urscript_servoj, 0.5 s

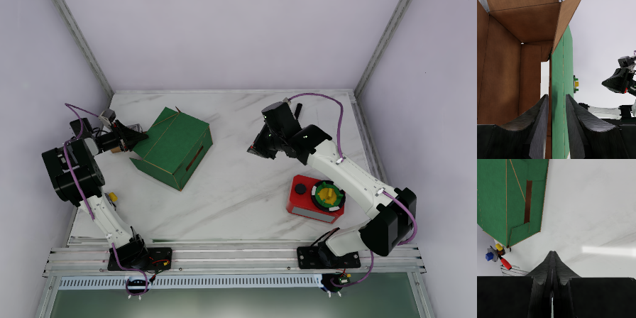R joints 37 80 76 -42 2 62, 286 -54 242, 57 39 -73, -22 -77 -59, 0. L joints 28 113 66 -5 81 -27, 398 324 147, 54 -83 -12, -10 -21 97, 21. Camera -184 -6 960, 51 -1 -86, -1 -100 0
servoj([0.6532, 1.3949, 1.3246, -0.7366, 0.0386, 1.0763]) # right
rq_move(255) # right
servoj([0.4818, 1.9727, 1.1462, -0.0836, 1.4166, -0.4637]) # left
rq_move(192) # left

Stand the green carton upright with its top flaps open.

servoj([0.4769, 1.9677, 1.1562, -0.1265, 1.4166, -0.4401]) # left
rq_move(255) # left
